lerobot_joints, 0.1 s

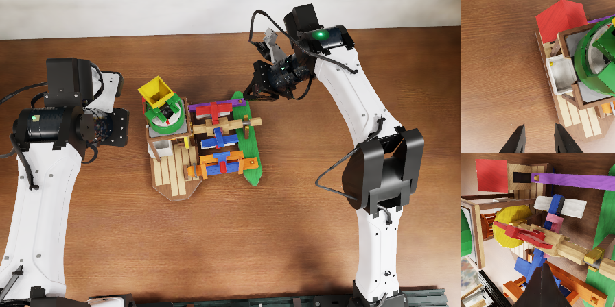R joints 13 133 124 -69 -42 10, 455 -27 175, -2 69 -72, 15 -71 -69, 0. L joints 0 85 82 -59 4 8, 360 243 240, 46 -6 -89, -14 -99 0, 21. Camera 19 32 914, 37 -2 -93, -4 -100 0
{"right_j1.pos": 12.9, "right_j2.pos": 132.6, "right_j3.pos": 123.9, "right_j4.pos": -68.7, "right_j5.pos": -42.2, "right_j6.pos": 9.9, "right_grip.pos": 0, "left_j1.pos": 0.3, "left_j2.pos": 85.4, "left_j3.pos": 81.8, "left_j4.pos": -58.9, "left_j5.pos": 3.6, "left_j6.pos": 7.8, "left_grip.pos": 22}

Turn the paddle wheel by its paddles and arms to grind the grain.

{"right_j1.pos": 14.6, "right_j2.pos": 140.1, "right_j3.pos": 133.9, "right_j4.pos": -68.3, "right_j5.pos": -42.8, "right_j6.pos": 16.5, "right_grip.pos": 0, "left_j1.pos": 0.3, "left_j2.pos": 85.4, "left_j3.pos": 81.8, "left_j4.pos": -58.9, "left_j5.pos": 3.6, "left_j6.pos": 7.8, "left_grip.pos": 23}
